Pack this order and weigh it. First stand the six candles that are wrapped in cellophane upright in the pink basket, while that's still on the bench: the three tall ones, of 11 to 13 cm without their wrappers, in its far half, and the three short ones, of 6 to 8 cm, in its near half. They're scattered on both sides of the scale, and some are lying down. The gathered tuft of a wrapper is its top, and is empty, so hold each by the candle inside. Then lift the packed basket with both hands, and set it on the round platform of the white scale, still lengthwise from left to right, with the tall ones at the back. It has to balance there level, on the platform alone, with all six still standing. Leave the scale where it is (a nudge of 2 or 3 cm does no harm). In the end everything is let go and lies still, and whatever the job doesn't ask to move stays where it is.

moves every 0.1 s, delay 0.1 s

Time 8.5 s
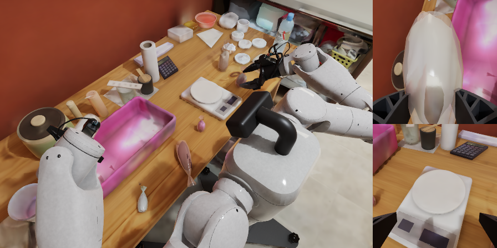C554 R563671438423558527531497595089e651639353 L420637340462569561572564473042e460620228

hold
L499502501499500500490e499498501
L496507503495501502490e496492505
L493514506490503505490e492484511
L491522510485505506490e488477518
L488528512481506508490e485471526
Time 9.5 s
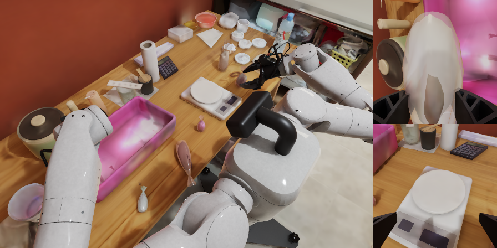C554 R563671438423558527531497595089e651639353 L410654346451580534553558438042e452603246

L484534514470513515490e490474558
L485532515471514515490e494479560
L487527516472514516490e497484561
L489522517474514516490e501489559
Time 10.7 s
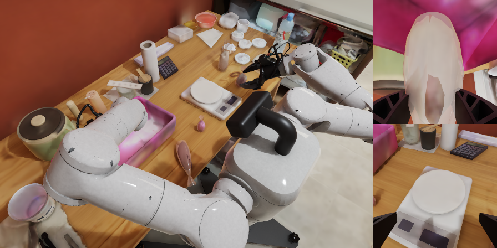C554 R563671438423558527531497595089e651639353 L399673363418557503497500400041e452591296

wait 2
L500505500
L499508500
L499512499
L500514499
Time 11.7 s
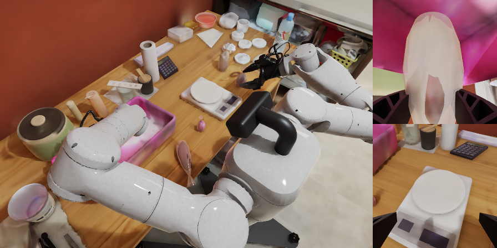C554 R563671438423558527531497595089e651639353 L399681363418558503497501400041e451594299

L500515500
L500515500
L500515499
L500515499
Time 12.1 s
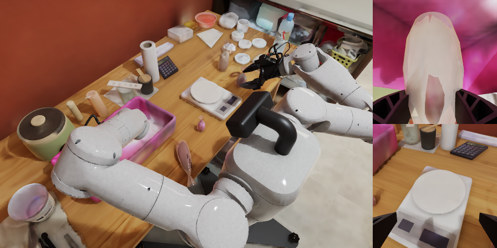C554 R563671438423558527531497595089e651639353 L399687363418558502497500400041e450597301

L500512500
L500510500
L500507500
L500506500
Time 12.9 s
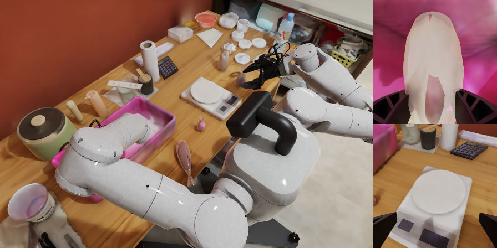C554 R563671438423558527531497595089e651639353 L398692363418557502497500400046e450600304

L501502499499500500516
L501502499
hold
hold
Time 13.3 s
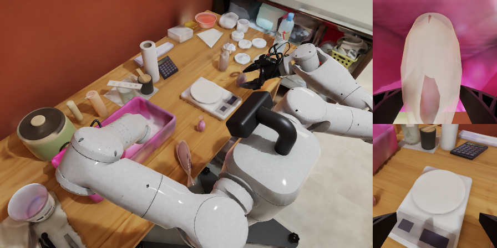C554 R563671438423558527531497595089e651639353 L399693363418557502497500400066e450600304

hold
L501498500
L503496500
L507492500500500500524
L509489501501500500524
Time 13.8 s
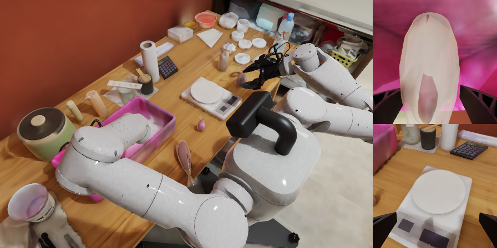C554 R563671438423558527531497595089e651639353 L399692362418557502498499400072e450600304

L509487502501500500512
L508487501
L508486502
L507486502
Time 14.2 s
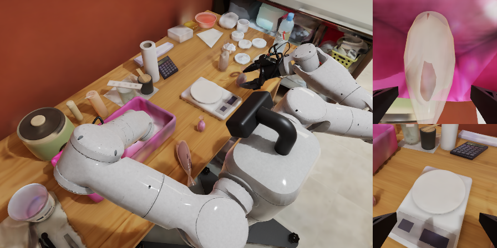C554 R563671438423558527531497595089e651639353 L403687362418557501498500400089e451596303

L505486502
L503485501
L502485501
L501491501
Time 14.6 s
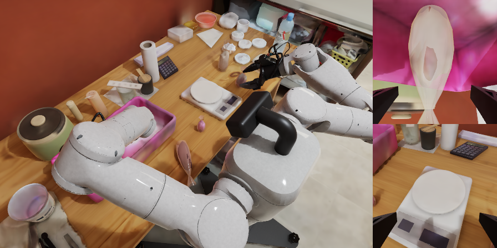C554 R563671438423558527531497595089e651639353 L404682362418557502498499400089e452593302

L501497501
hold
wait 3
L498498500500501501500e500499499
L491494502499504502500e501496496
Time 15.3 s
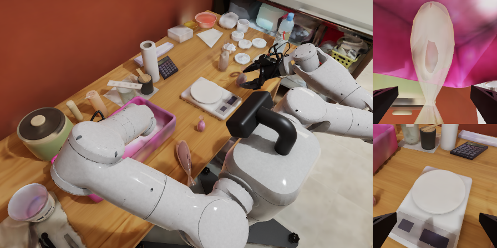C554 R563671438423558527531497595089e651639353 L405680362418557502497500400089e453592301

L481489504498507503500e502493493
L472483503497509504500e503489489
L465478502496511504500e504486485
L462476500495513503500e505484481
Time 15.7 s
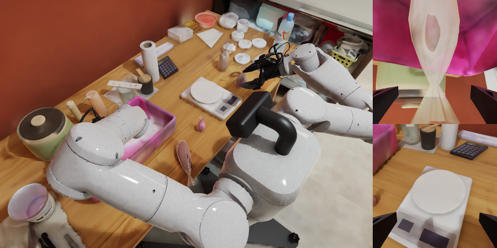C554 R563671438423558527531497595089e651639353 L397676364417555510485495401089e454589297

L462475495495513503500e506483479
L463477488494513501500e507483477
L466480482492513498500e509483474
L470482474492512496500e510483473
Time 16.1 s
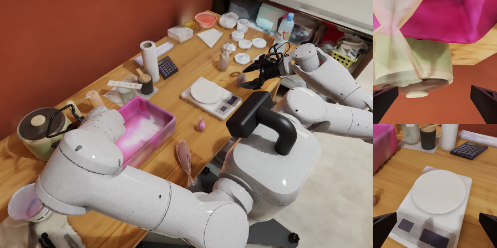C554 R563671438423558527531497595089e651639353 L383669363421556523464486408089e456582289

L476486466493510493500e511484472
L483490458493508490500e512486471
L489492454494506489500e512488471
L496495451496505487500e512490472
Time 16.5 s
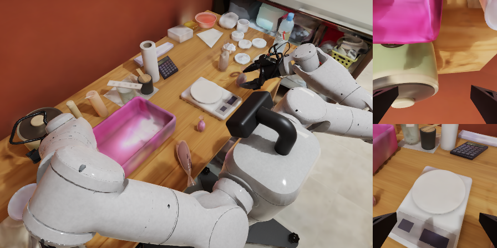C554 R563671438423558527531497595089e651639353 L376666349434570527447481417089e460576278

L503497450497503485500e512492473
L507497451498500485500e511494475
L511497457499499486500e510496478
L512498463500499487500e509497481
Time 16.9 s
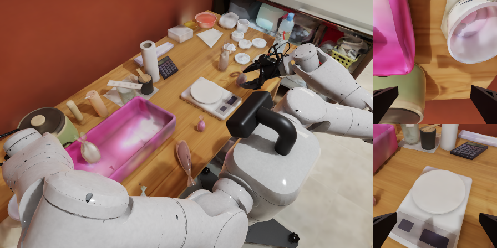C554 R563671438423558527531497595089e651639353 L379666329453585525440490421089e464573267

L512498471501499489500e507498485
L509498478501499493500e506498489
L505498487501499496500e504499493
L501499494e501500497
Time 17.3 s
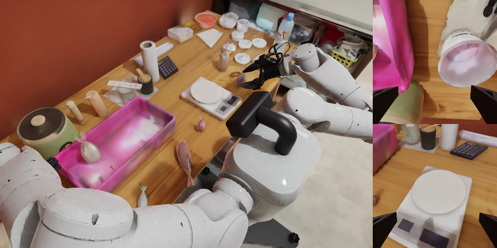C554 R563671438423558527531497595089e651639353 L384666318465590525440499420089e467572262

L499500498
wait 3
R499500500e500500502
R495500501501498499500e500499507
R488500502502495499500e500497515
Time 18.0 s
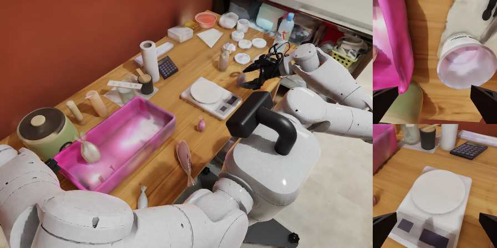C554 R563671438423558527531497595089e651639354 L384666317466591525440500420089e467572261

R482499503502492498500e500495523
R477500502503490497500e499494530
R471500502504488497500e497493536
R465500501504486497500e494492541
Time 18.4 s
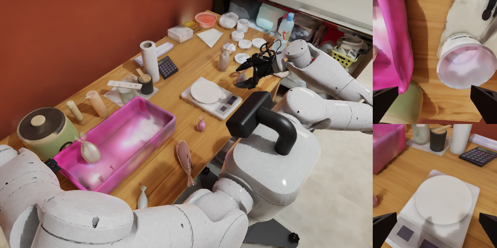C554 R554670439422559520519492598089e650637363 L384666317466591525440500420089e467572261

R460501498505483497500e490491547
R455502494505482496500e485490550
R451504491505481496500e480490552
R447504486506479497500e474489554
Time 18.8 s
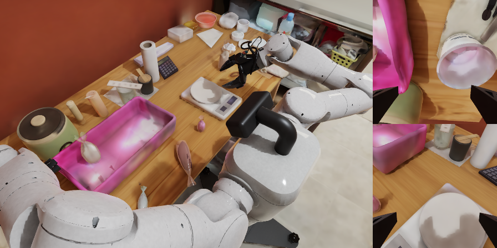C554 R537670438422562506495485599089e645634382 L384666317466591525440500420089e467572261

R444506481505478497500e467489554
R442507475505477497500e461490553
R441508468506476497500e454491550
R441509461506475497500e449491546
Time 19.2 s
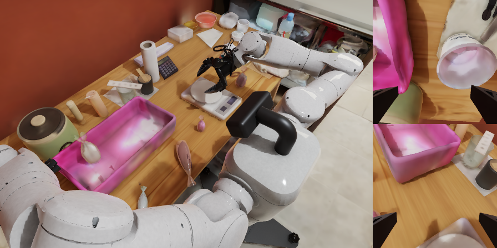C554 R514672430426566486464477590089e632630404 L384666317466591525440500420089e467572261

R442510454505474498500e444492542
R445509449505475499500e440494535
R449511444505475499500e438495529
R453512439504475499500e435496523
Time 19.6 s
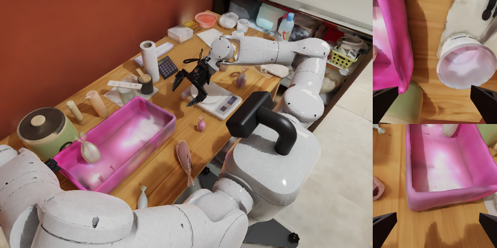C554 R491676411436569467434472569089e609627420 L384666317466591525440500420089e467572261

R458513435503475499500e434498516
R464513433503476500500e436499510
R470512432503477500500e438500504
R476512432503478500500e441501498
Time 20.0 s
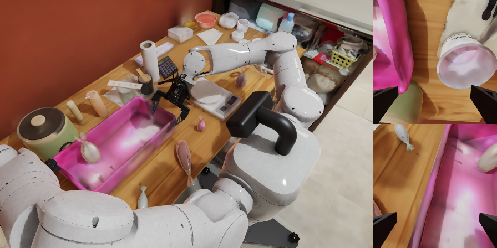C554 R474680385451571450414469541089e583626426 L384666317466591525440500420089e467572261

R481511434502480501500e446502494
R486510438501482501500e451502491
R491509443501483501500e456502489
R494508449501485501500e462502488
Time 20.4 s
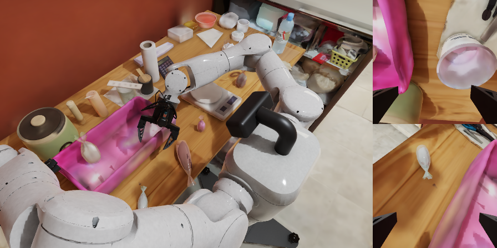C554 R466684359465572440407467514089e562626424 L384666317466591525440500420089e467572261

R497507457501488500500e468502488
R499506466501490500500e475502489
R500504475501492501500e482502492
R500503485500496500500e490502495
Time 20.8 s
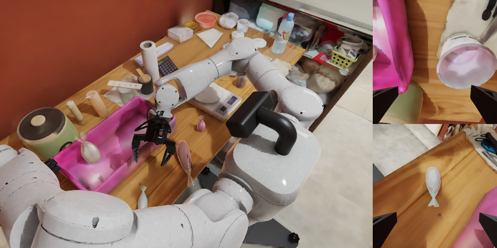C554 R464686343475573436406466498089e550627420 L384666317466591525440500420089e467572261

R500502494e496501498
hold
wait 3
R500501499500500500490
R500501498500500500490
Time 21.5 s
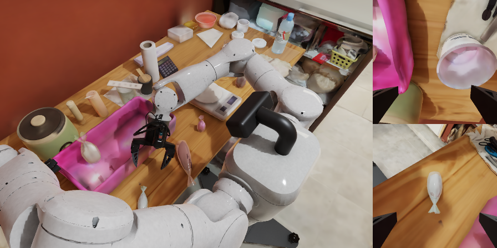C554 R464686340476573436406466496087e548627419 L384666317466591525440500420089e467572261

R499505495500500500481
R498510492500500500481
R498512491501500500481
R497512492501500500482
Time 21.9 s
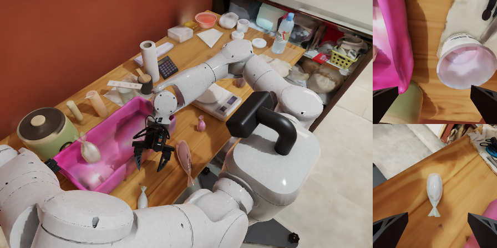C554 R464689338476573436406466496062e546628419 L384666317466591525440500420089e467572261

R497511491500500500488
R497511492500501500495
R497511492
R498512491
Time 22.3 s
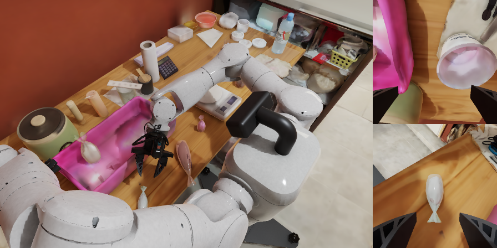C554 R462693334476573436406466496047e544630417 L384666317466591525440500420089e467572261

R498512491
R497511492
R497511492
R497512492
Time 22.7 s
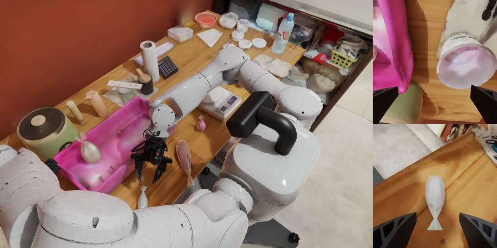C554 R461697331476573436406466497047e541633415 L384666317466591525440500420089e467572261

R497512491
R497511491
R497511491
R497511492
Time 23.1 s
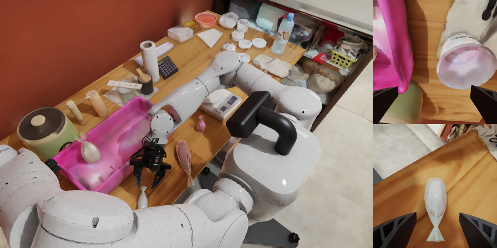C554 R460702327476573436406466497047e538635413 L384666317466591525440500420089e467572261

R497511492
R497511492
R497512491
R496511491
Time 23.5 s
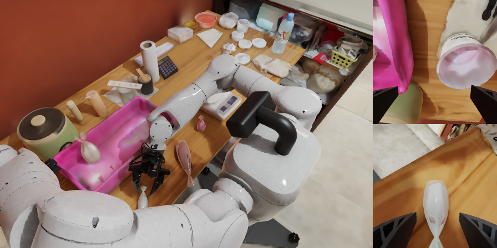C554 R459706323476573436406466497047e535638410 L384666317466591525440500420089e467572261

R496511491
R496511492
R498507496
R499505497
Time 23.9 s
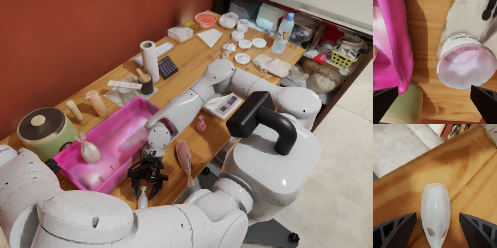C554 R457710320476573436406466497047e533640408 L384666317466591525440500420089e467572261

R498506496
R499506496
R499504498
R498502499500500500490
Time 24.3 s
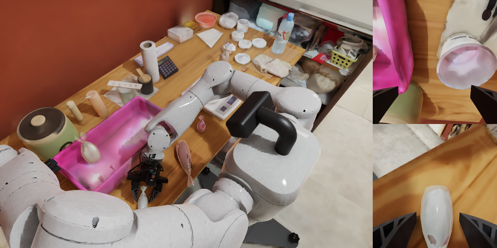C554 R457712318476573436406466496047e532641406 L384666317466591525440500420089e467572261

R499501500500500500490
R500500500500500500481
R500500500500500500481
R500500500500500500481
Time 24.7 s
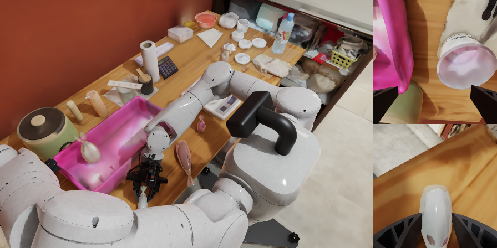C554 R457712318476573436406466497027e531642406 L384666317466591525440500420089e467572261

R500500500500500500484
R500500500500500500485
R500500500500500500490
R500500500500500500490
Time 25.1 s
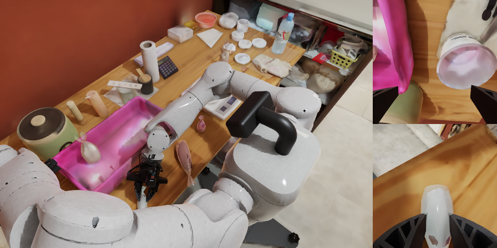C554 R457712318476573436406466497021e531642406 L384666317466591525440500420089e467572261

R500494500501500500490
R500488500
R499485500
R499484501
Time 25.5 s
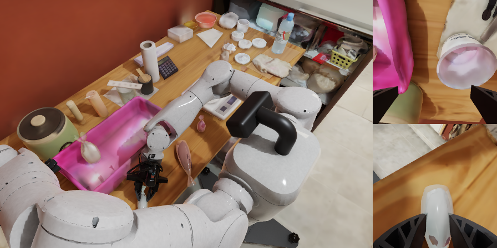C554 R457710318476573436406466496021e531640406 L384666317466591525440500420089e467572261

R499484502
R498483501
R498484501
R498489501
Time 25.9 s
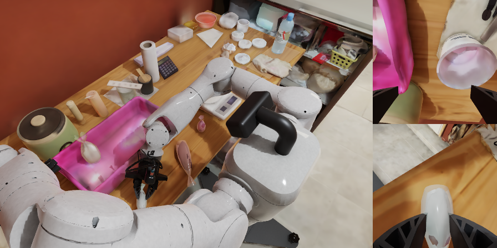C554 R457705318476573436406466496021e532638407 L384666317466591525440500420089e467572261

R499495501
R499498501
R499498501
R499498501
R499498501
R499498501
hold
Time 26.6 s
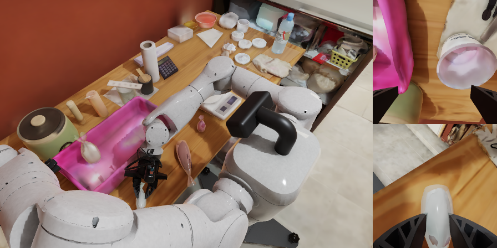C554 R457703318476573436406466496021e532637408 L384666317466591525440500420089e467572261

hold
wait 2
R498499504501501503490e502498502
R493497514506501511490e507491508
R489492526511501520490e514482514
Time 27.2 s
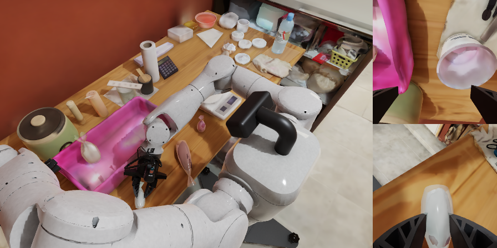C554 R455702319472573438408461497021e533635409 L384666317466591525440500420089e467572261

R489481531513500527490e521474519
R493467530514499533490e526470520
R501455521512496535490e530469519
R511447509508494534490e532470517
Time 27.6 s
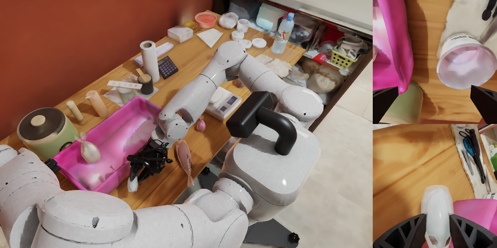C554 R450690331440564451433427486021e542625416 L384666317466591525440500420089e467572261

R517447501505493530490e530475513
R521456495503493523490e525481509
R515473496501496514490e516489505
R508492499501498505490e506496502
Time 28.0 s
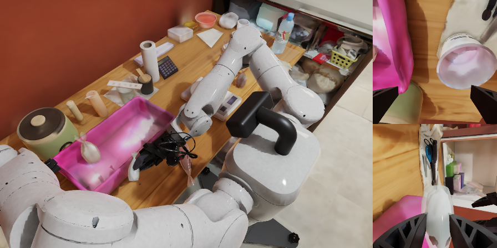C554 R456669331424539449469408476021e552616420 L384666317466591525440500420089e467572261

R502501501
hold
hold
hold
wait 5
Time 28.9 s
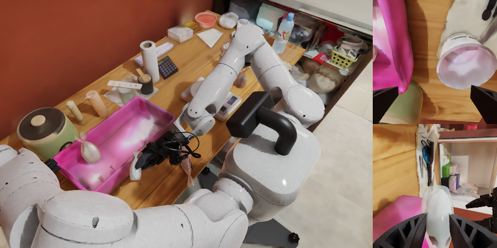C554 R457668331423538448472407475021e554615421 L384666317466591525440500420089e467572261

R497499501500500501490e499500500
R489497504501500504490e497500499
R478494509503501509490e493501497
R469492514504501513490e489501496
R463491517506500515490e487501494
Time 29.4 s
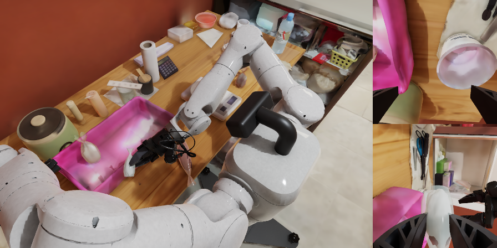C554 R450665334419531450481406472021e552615420 L384666317466591525440500420089e467572261

R459491519508499518490e484502492
R458489519510498521490e482502491
R460491518513496521490e480503489
R464491515515493522490e480503488
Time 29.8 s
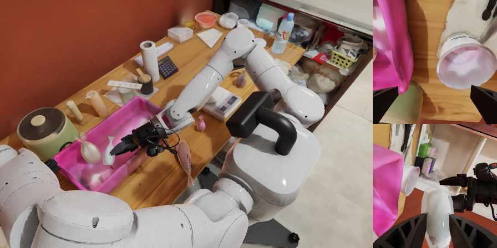C554 R434659342414514450510409459021e545615417 L384666317466591525440500420089e467572261

R469494511518490523490e479503486
R476500507520488522490e478504485
R482506503522486520490e478504484
R488513501524483518490e478504483
